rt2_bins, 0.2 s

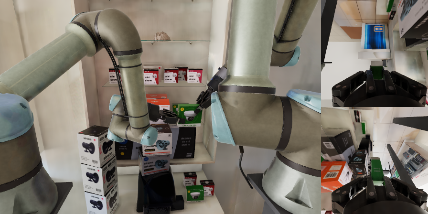R 464 -185 613, 0 62 -78, -100 0 0, 30. L 465 -121 570, 0 -96 -27, 100 0 1, 30. Camera -329 33 856, 96 -7 -27, -7 -100 0

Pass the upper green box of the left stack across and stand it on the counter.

0 128 128 128 128 128 128 253 128 128 128 128 128 128 235
